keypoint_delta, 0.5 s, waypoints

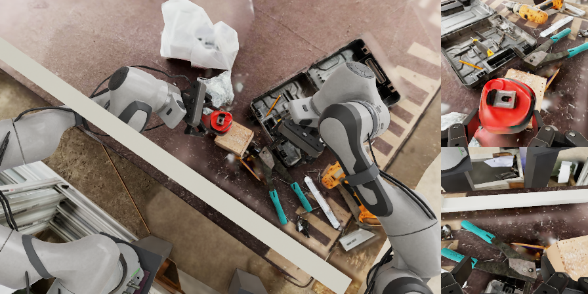R 186 1065 156, -37 82 -44, -77 -1 64, 88. L -20 1112 273, 67 73 -13, -19 0 -98, 69. Camera 1257, 0 99 17, 100 0 0

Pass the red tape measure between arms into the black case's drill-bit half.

R462481531451501507496501559 L501500503509499540493499462
